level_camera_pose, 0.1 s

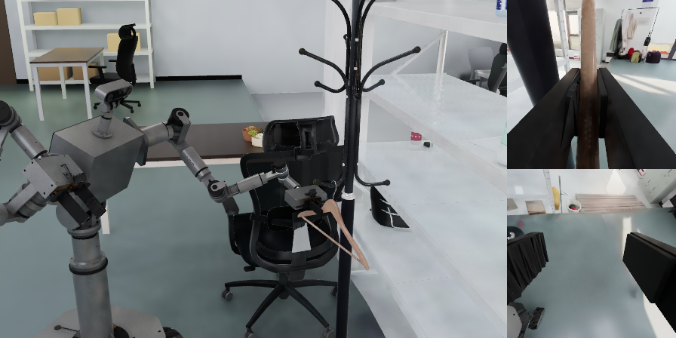R -384 520 1117, 67 68 -31, -19 -24 -95, 72. L 259 823 1787, 44 12 -89, -89 -1 -45, 11. Base. Camera 1739, 0 34 94, 100 0 0
R404630529567568469481476405072 L565706697544512411411499455011 B500500500

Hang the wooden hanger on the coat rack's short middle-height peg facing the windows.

L564702695544511411411499455000
